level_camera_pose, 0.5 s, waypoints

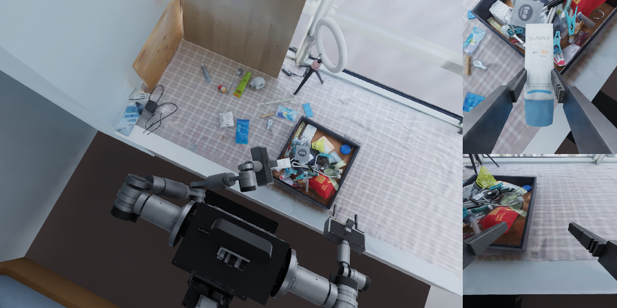R 507 1273 1, 34 62 71, 90 0 -44, 92. L 189 1273 210, 46 87 16, 18 8 -98, 33. Camera 1408, 0 98 20, 100 0 0
R627818250534562571590500456092 L547818302546587516518508402033

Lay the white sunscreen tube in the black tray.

R627818250534562570590500456092 L578821305552586505479518404018
